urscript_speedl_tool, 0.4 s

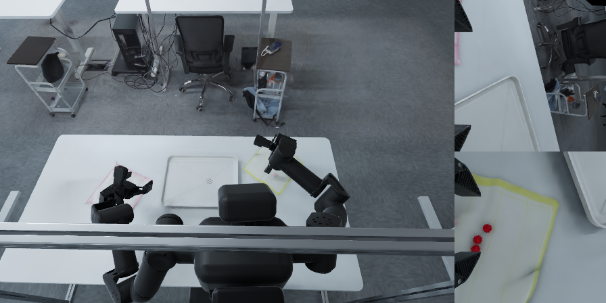R 203 1186 700, -17 98 8, 39 -1 92, 70. L -404 1081 581, 30 58 76, 92 3 -38, 108. Camera 1246, -1 83 55, 100 1 0

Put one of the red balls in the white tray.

speedl(in_tool([0.014, 0.002, 0.011, 0.00, 0.00, 0.00]), a=5) # right
rq_move(89) # right
speedl(in_tool([0.000, 0.000, 0.000, 0.00, 0.00, 0.00]), a=5) # left
rq_move(0) # left
